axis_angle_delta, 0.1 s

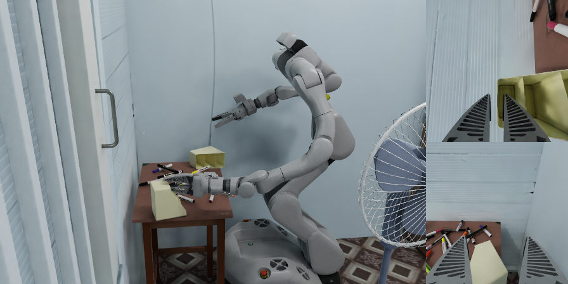R 329 -254 236, 92 1 -40, 1 -100 0, 119. L 595 297 149, 98 -19 0, 0 0 -100, 26. Camera 559 1782 870, -10 -93 -34, -99 11 0

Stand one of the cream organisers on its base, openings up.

right gripper: 11.9
left position: 0.1 -0.1 -0.1; rotation: -0.99 0.12 0.02 0.4; gripper: 0.0
